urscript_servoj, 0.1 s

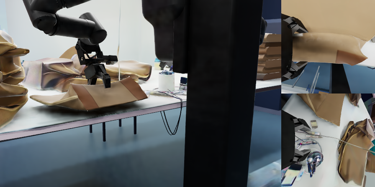R joints 27 -45 -5 -154 -85 67 -50, 256 -176 151, 54 23 -81, 39 -92 0, 72. L joints -47 63 -82 -138 9 83 -66, 182 231 65, -42 -5 -90, -89 -16 43, 97. Camera -819 735 284, 80 -56 -19, -58 -82 0
servoj([0.4626, -0.7887, -0.0881, -2.6940, -1.4882, 1.1723, -0.8683]) # right
rq_move(82) # right
servoj([-0.8245, 1.0971, -1.4250, -2.4062, 0.1652, 1.4429, -1.1531]) # left
rq_move(22) # left

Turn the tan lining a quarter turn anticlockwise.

servoj([0.5268, -0.7863, -0.0931, -2.6967, -1.3586, 1.1404, -0.7610]) # right
rq_move(99) # right
servoj([-0.7862, 1.0371, -1.2778, -2.4043, 0.6359, 1.5656, -0.7593]) # left
rq_move(63) # left
